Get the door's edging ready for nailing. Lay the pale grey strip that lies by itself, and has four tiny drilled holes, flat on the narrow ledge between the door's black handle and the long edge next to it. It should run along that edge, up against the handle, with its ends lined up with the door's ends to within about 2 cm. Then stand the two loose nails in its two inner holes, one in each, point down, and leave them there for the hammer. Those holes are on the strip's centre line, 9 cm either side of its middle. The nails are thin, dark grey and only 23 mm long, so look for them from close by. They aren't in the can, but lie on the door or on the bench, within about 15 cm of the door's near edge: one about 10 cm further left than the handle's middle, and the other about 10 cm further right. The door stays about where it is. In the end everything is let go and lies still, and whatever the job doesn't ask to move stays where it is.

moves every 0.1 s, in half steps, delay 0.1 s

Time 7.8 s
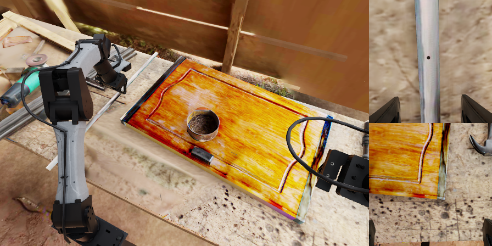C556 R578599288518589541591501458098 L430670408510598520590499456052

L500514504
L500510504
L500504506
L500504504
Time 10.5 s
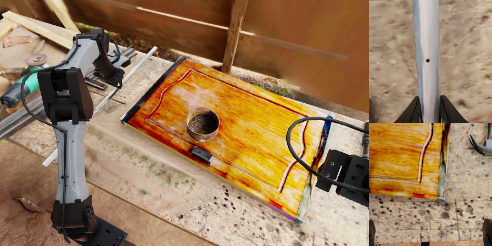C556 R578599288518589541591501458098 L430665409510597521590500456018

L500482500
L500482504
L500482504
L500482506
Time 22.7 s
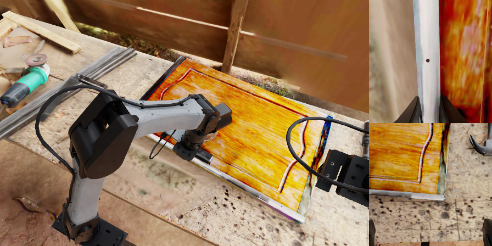C556 R578599288518589541591501458098 L501664332478597509549503587018

L513500510505500496490
L513500510505500496490
L513500510505500496490
L513500510505500496490
L513500510505500496490
L513500510505500496490
L510500509505500496490
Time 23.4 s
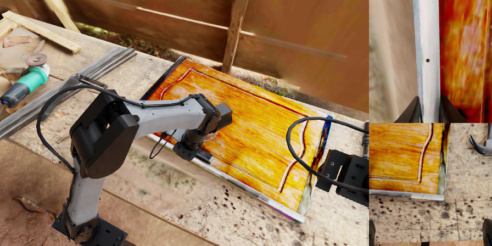C556 R578599288518589541591501458098 L501664332478597509549504587018

L509500507505500496490
L509500507505500496490
L509500507505500496490
L509500507505500496490
L509500507505500496490
L507500508505500496490
L507498508
L507500508
L510498509
L510498509
L511498511504500494490
L511498511504500494490
L511498511504500494490
L511498511504500494490
L511498511505500496490
L510498509
L510498509
L510498509
L510498509
L510498509
L510498509
L507498508
L504500505501500497490
L502500504
L500500500500500500490
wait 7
L497500499
L496500500
L495500498499500503490
L494500496
L494500496
L494500496
L491500495
L491500495497500503490
L491500495
L491500495
L491500495
L491500495
L491500495
L494500496
L497500497498500501490
L498500501
L501500502500500500490
hold
hold
hold
hold
L494500496499500503490
L490500491495500504490
L485500489494500507490
L484500487494500507490
L487500488493502505490
L487500488493502505490
L487500488493502505490
L488500487495502504490
L488500487495502504490
L488500487495500504490
L493500492
L497500497498500501490
L499500498
hold
hold
hold
hold
L493500494
L489500489495500504490
L489500489495500504490
L489500489495500504490
L489500489495500504490
L489500489495500504490
L489500489495500504490
L490500491495500504490
L490500491
L490500491
L492500490
L490500491
L490500491
L492500490
L492500490
L492500490
L490500491
L490500491
L490500491
L492500490
L492500490
L492500490
L493500492
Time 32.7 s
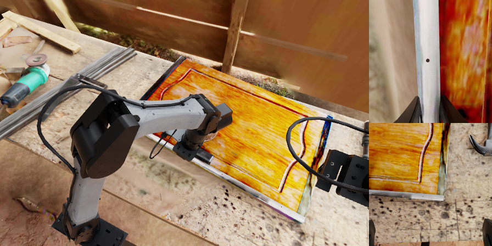C556 R578599288518589541591501458098 L500664332477597508549504587018

L493500492
L493500494
L493500494
L493500494
L493500494
L493500494
L493500494
L496500495
L497500497
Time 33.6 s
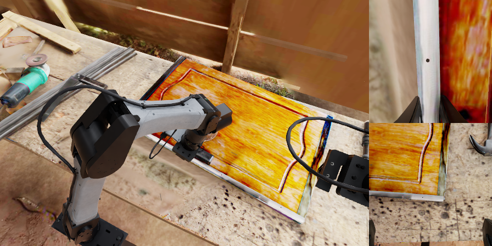C556 R578599288518589541591501458098 L500664332476597507549506587018

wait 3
L501500502502500499490
L505500507504500498490
L507500508
L511500511505500496490
L511500511507500495490
L512500513507500495490
L512500513507500495490
L512500513507500495490
L512500513507500495490
L512500513507500495490
L509500511507500495490
L508500510
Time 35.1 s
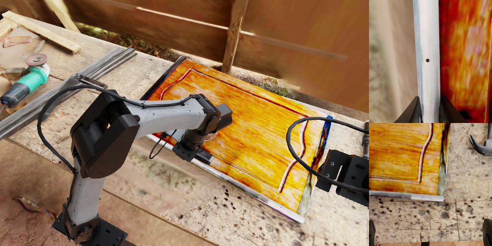C556 R578599288518589541591501458098 L500664332477597508549505587018

L507500506
L505500507
L507500506
L505500507
L505500507
L505500507
L507500506
L506500504
L506500504
L505500507
L505500507
L504500505
L506500504
L506500504
L504500505
L504500505
L504500505
L504500505
L504500505
L504500505
L504500505
L504500505501500497526
L504500505501500497526
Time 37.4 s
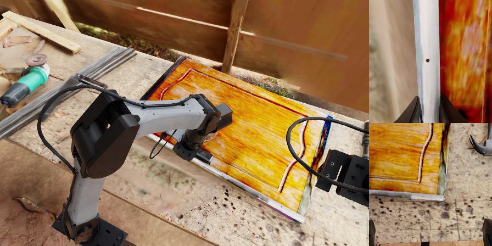C556 R578599288518589541591501458098 L500664332477597508550504587019

L506500504501500497521
L516502517508498493500
L516502517508498493500
L516502517507498491500
L516502517507498491500
L516502517508498493500
L516502517507498491500
L516502517507498491500
L516502517507498491500
L516502517507498491500
L516502517507498491500
L516502517507498491500
R493510509498508505500 L513494516508498493505
R485520521497516510500 L513488516508498493505
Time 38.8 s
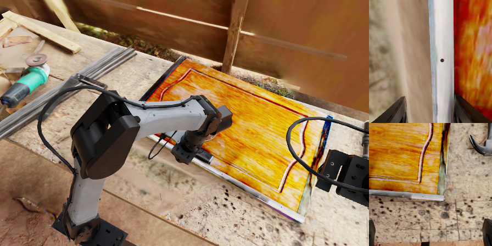C556 R578599288518589541591502458098 L499664330474596506550508586042

R474538537493530516491 L511476517507498491512
R468554548492540523491 L509466518507498491509
R470562553489550526488 L512454519509498490507
R472562554491556525493 L516442524511498489500
